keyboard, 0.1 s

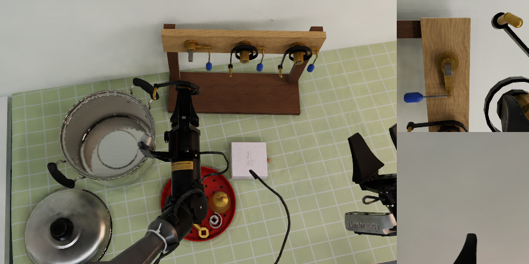R 260 539 183, -48 -30 83, 33 -93 -15, 74. L -29 707 329, -2 -11 99, 1 -99 -11, 20. Camera 987, 0 94 34, 100 0 0

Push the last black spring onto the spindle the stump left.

L> f2 w2 k1 l2 x20
